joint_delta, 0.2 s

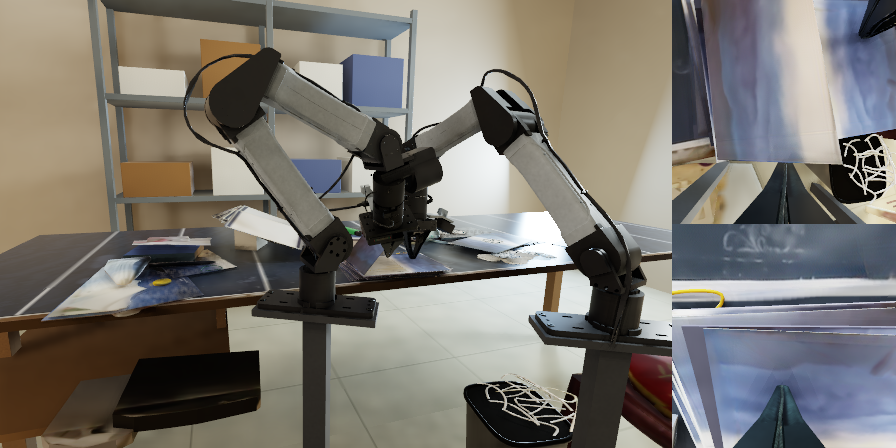R joints 42 132 108 -67 -1 103, 324 63 32, -4 -1 -100, -87 -48 4, 0. L joints -57 54 28 -46 -28 -74, 165 121 75, 54 2 -84, 31 -93 18, 0. Camera -602 85 275, 97 18 -19, 19 -98 1

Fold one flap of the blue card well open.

R500527484492500500500 L459575550461414482500
